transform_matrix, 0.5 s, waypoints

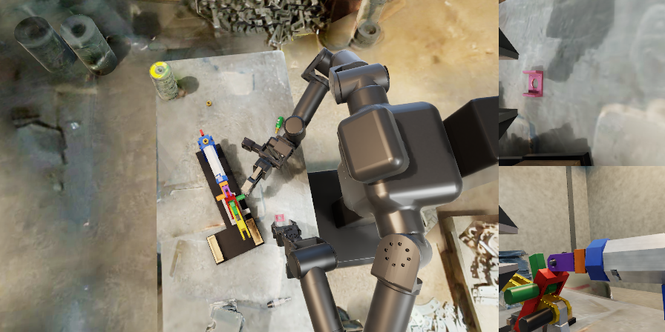R 342 -48 160, 70 72 4, -2 8 -100, 29. L 222 81 71, 0 -49 -87, 100 0 0, 48. Camera 364 209 1220, -4 -31 -95, -99 12 0
right matrix: 0.718 -0.020 0.696 0.342 -0.693 0.075 0.717 -0.048 -0.067 -0.997 0.041 0.160; gripper: 0.029
left matrix: 0.001 1.000 0.003 0.222 0.870 0.001 -0.494 0.081 -0.494 0.004 -0.870 0.071; gripper: 0.048

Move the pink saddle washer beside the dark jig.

right matrix: 0.718 -0.020 0.695 0.341 -0.692 0.076 0.718 -0.048 -0.067 -0.997 0.041 0.160
left matrix: 0.003 1.000 0.002 0.221 0.867 -0.002 -0.498 0.048 -0.498 0.003 -0.867 0.020; gripper: 0.049
